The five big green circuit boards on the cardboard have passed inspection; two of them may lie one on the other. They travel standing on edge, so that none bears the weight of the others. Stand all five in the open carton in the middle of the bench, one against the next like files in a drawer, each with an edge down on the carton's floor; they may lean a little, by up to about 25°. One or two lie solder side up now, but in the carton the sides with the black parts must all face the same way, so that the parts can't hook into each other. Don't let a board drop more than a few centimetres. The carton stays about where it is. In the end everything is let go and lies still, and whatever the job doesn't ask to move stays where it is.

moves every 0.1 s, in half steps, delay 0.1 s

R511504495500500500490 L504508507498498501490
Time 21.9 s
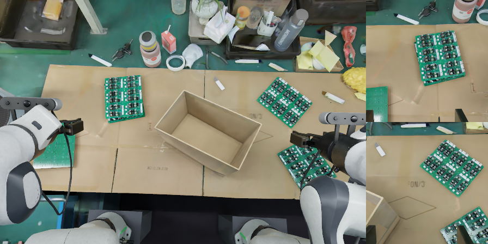C573 R589676294501589546600500497087e566628145 L407671303500587550600502497088e420628151

R521508488500500500490 L507518514498498504490
R552520473503498501491 L514540536492492510491
R582532460503494501500 L519560557488486518500
R614550441511486502500 L515582581482478531500
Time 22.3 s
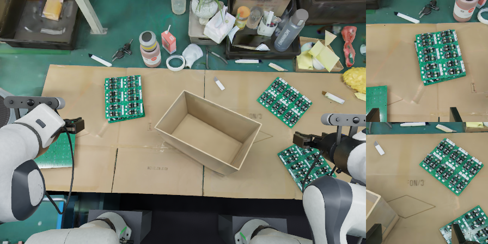C573 R592678293500589546600501498077e566628145 L409674305498588548600503499078e421626153

R633562429518480505500 L506598597474472541500
R631574426526472507500 L499606606472468548500
R617578427530468506500 L495604616470466549500
R599584437533468507500 L496600620472468548500
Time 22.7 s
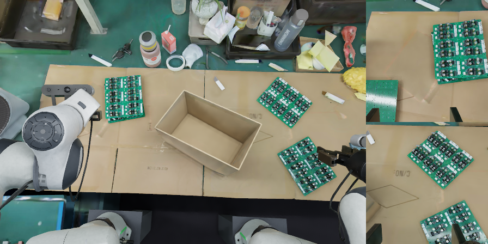C573 R614689284492586550600504508077e566631143 L411688314474589537597523512078e429613171

R589586446532468505500 L500596623475470545500
R582592453532470505500 L504592615478474539500
R581598459531470503500 L507588605482476534500
R581608466528470503500 L515586598489482527500
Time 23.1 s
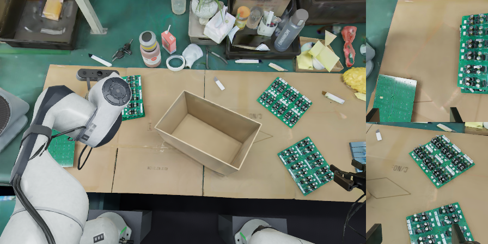C573 R628703274479576562597506524077e571637138 L411703328447583521585549522078e435602204

R584616468526470502500 L521588594494486523500
R592630468523472502500 L544604581512498507500
R596640468522472500500e646558499 L565616570528510491500
R592648468519476500500e639568504 L574602540541520475500
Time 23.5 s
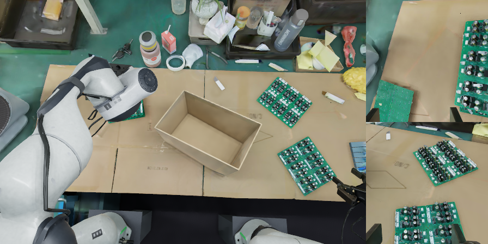C573 R637717269469565570593504537077e582641136 L414715338437576516577558526078e426602230

R585650473514482500500 L575576512549528465500
R558628490509488499500 L562544485549530462500
R536608507506492498500 L546522467548530464500
R514580524508496497500 L528506460542526470500
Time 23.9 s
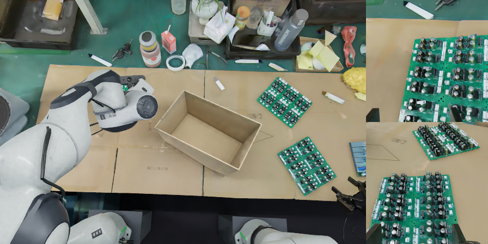C573 R649742262462560570589502545077e601649138 L428732346455580540589537526078e421603237

R501566531508496497500 L521500460536522474500
R498550530509498499500 L520498465529518478500
R499540527509498499500 L520500472524516479500
R502526525509500499500 L521504477522516478500
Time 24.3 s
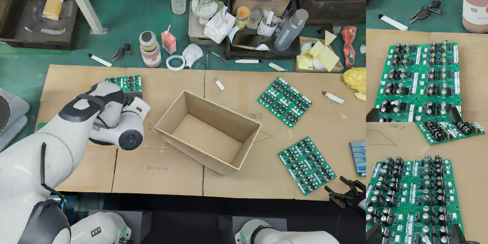C573 R650755263461561569588503547077e610653140 L434736342475575561597517519078e422602233

R505516523508500497500 L519508478522514478500
R506506520508500497500 L513532487515510483500
R507500517508500497500 L511556495511508488500
R505496516508500497500 L508570504506506494500
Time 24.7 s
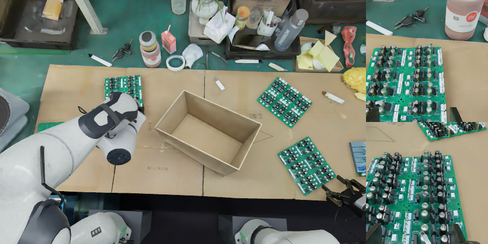C573 R649759264461561569588502547077e612656141 L437738339489569571599502513078e422603234

R505496516508500497500 L505582511
R505496516508500497500 L503578512
R505496516508500497500 L503568515
R505496516508500497500 L505548518
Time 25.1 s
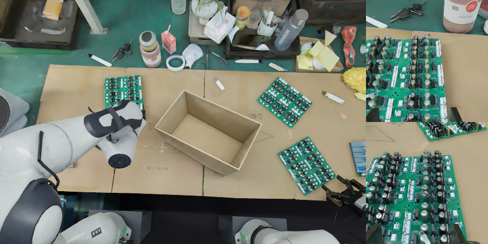C573 R650759264461561569588502547077e612656141 L437746339491568573599501512078e417605242

R505496516507500500500 L505530518
R503496512 L505514516
R503498508 L504504514e484508513
L503498512503504505500e487504506
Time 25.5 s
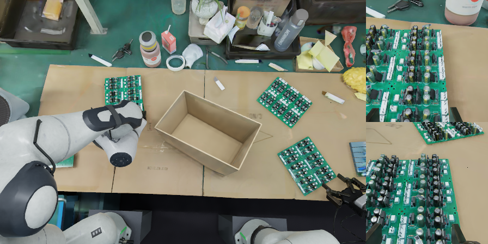C573 R650759266462559571588500547077e612658140 L437753340492569572599499513078e412608249

L502496511503504505500
L501498509
L500498507
L499500506
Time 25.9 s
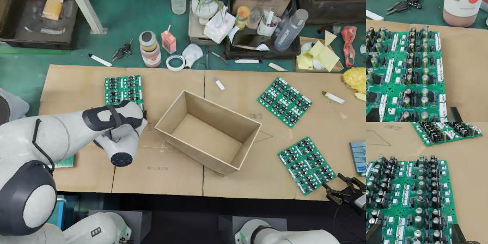C573 R650759267462558572588500547077e612660139 L438753341492569572599499512078e412609249

L501500504
L501500504
L499500506
L499500506
L499500506
L499500506
L499500506
L501500504
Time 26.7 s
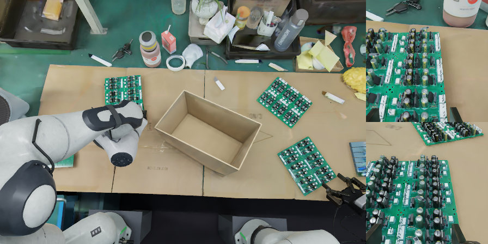C573 R650759266461558571588500547077e612660139 L438753341492568573599500511078e412609249

hold
hold
hold
hold
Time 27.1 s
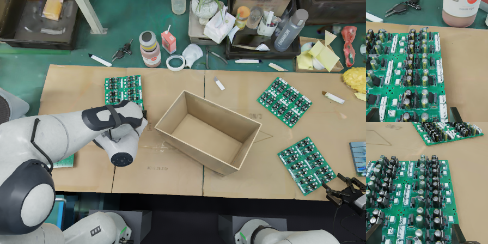C573 R650759267461558571588500547077e612659139 L438753341492568573599501511078e411609250

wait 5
L500504500
L502508499
L504512502499500503500
L507518503
L509520503499500506500
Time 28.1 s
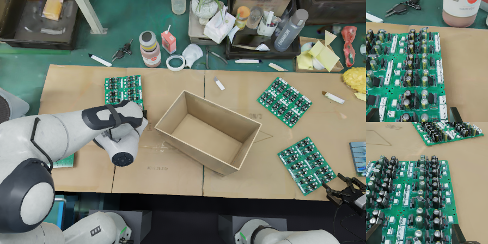C573 R650758267461558571588500548077e613659140 L437753342491568573599501511078e411609250

L511516502
L513514501
L513510501e488510515
L511506502e492506510
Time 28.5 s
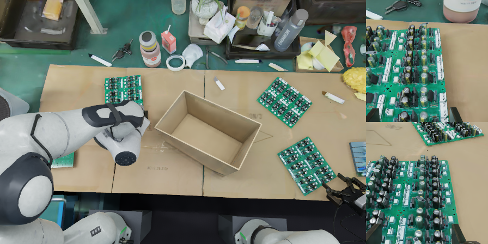C573 R650758267461558571588500548077e613659139 L438756342489568572599503511078e409611253

L508504502
L503502501
hold
hold
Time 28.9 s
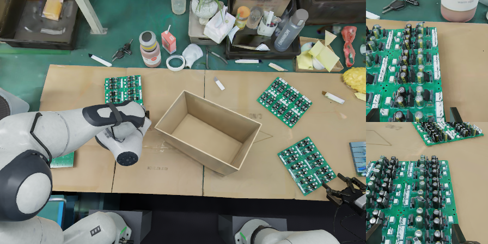C573 R650758267461558571588500548077e613659139 L439757342490568572599504511078e408612254

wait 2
L502502499
L500504500
L499514503
L501520504501498497500
L501522504
L501524504
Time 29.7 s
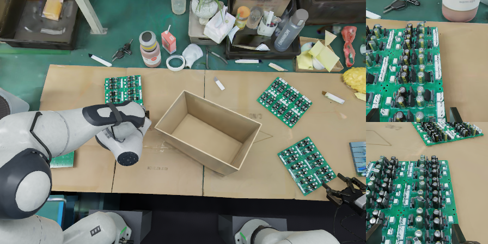C573 R650758267461558571588500547077e613659139 L439757342489568573599504512078e407612255

L502524506
L500524507
L497520507e476520521
L497520507e476520518
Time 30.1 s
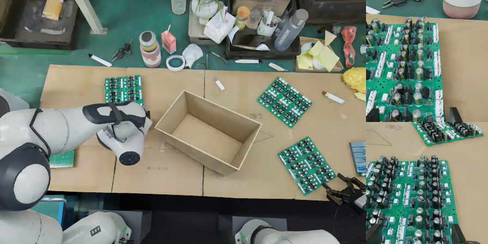C573 R650758267461558571588500547077e613659140 L439760343489568572599503513078e405615258

L497518507
L502514506
L506508506
L506502506503506501500
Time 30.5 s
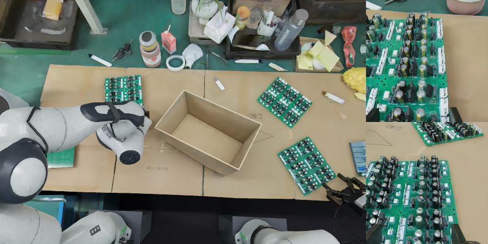C573 R650758267461558571588500547077e613659140 L438763343488569571599503514078e403617260

L505500504503506501500
L505498504503506501500
L506498501502506499500
L506498501503506498500
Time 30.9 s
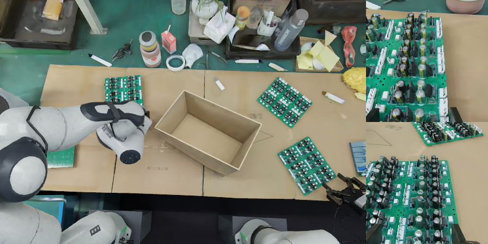C573 R650758267461558571588500547077e613659140 L438763343488569571599503514078e402617261

L506498501503506498500
L506498501503506498500
L506500501
L506500501
L506500501
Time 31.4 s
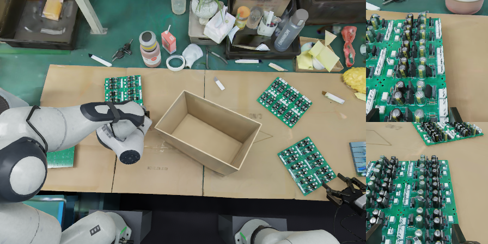C573 R650759266461559571588500547077e613659140 L438763344488569572599504513078e402617261

L506500501
L506500501
hold
hold
hold
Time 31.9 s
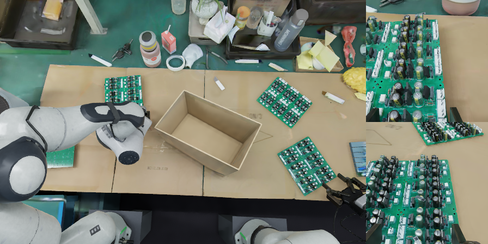C573 R650759266461559571588500547077e613659140 L439763344490568573599503511078e402617261

hold
hold
hold
L498500497498500501460
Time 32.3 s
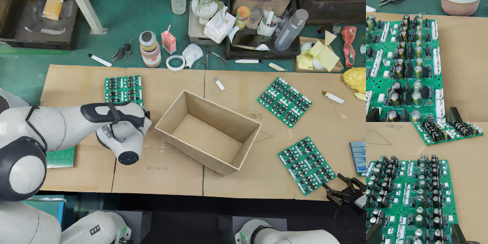C573 R650759266461559571588500547077e613659140 L439763344490568573599502511078e402618261

L498500497498500501460
L498500497498500501460
L497502495498498501460
L497502495498498501460
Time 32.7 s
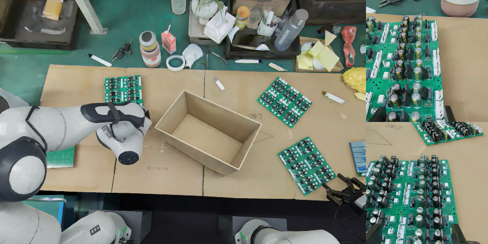C573 R650759266461559571588500547077e613659140 L439763344490568573599502511066e402617261

L497502495498498501460
L497502495
L497502495
L497502495
L497502495
L498496497496498501490
L498488497490498499490
L499470498480498499490
L498450501470500498490
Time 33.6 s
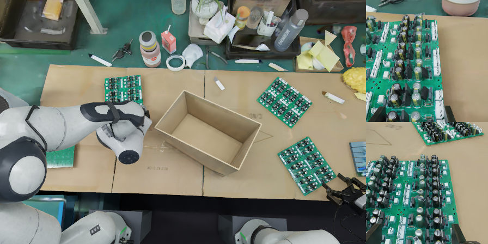C573 R650759266461559571588500547077e613659140 L439763344490568572599502512066e402617261

L496432508465502497490
L493418514465504497490
L493420519470504498490
L493426522474504500490
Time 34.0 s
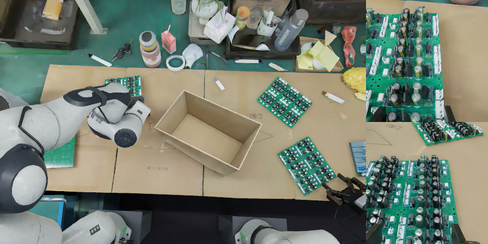C573 R650759266461559571588500547077e613659140 L440758344491581557599501514066e405613256

L494434523479506502490
L495436525482506502490
L495438522484506501490
L494438521484506501490
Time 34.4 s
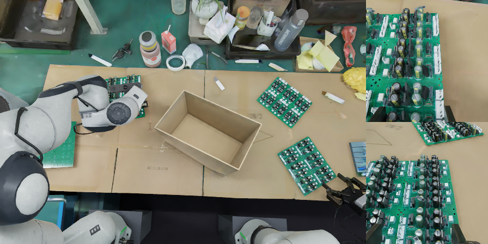C573 R650759266461559571588500547077e613659140 L439750347494591541599500514066e407610251

L493432522479506502490
L489426524474506505490
L487414538464504504490
L488406554456504503490
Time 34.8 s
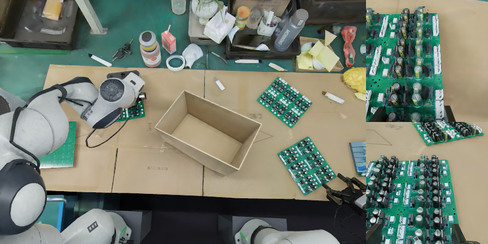C573 R650759266461559571588500547077e613659140 L439744349497596527599499514066e407609249

L493404569451504499490
L502412583451504492490
L511404586455504487490e456566594
L517400580457504483490e470568596
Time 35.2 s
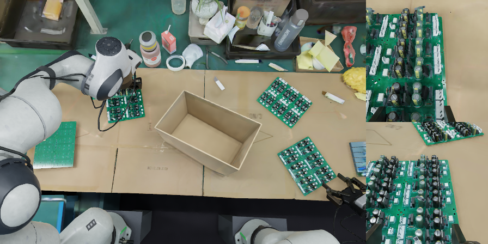C573 R650759266461559571588500547077e613659140 L436731354493600502599507514066e405611251

L524372561466506484490
L528342542471506488490
L538316518476510492490
L542302498477514494490
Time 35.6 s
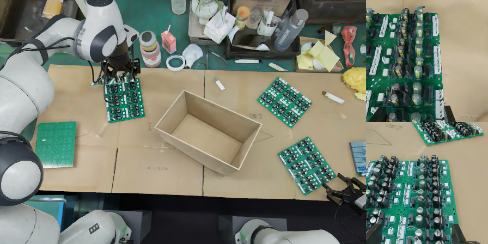C573 R650759266461559571588500547077e613659140 L438716359500598482599503512066e402618261

L552302480479520494490
L559310466479524494490
L567324453481528493490e555506518
L573334444484528494490e560508518
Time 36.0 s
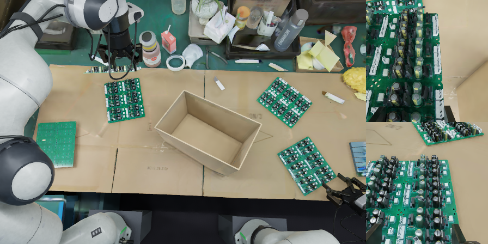C573 R650759266461559571588500547077e613659140 L445689354498595470600503503066e408618263

L584352435487530494490
L589364424488530496490
L599384410492530498490
L605398402493530497490
